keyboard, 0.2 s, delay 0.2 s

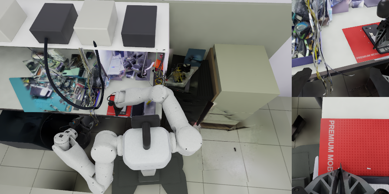R -272 1234 530, -34 94 3, 8 0 100, 4. L -439 1103 412, 26 58 77, 94 2 -33, 82. Camera 1257, -2 88 47, 100 2 0

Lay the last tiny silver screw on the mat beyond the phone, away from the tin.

R> f3 x4
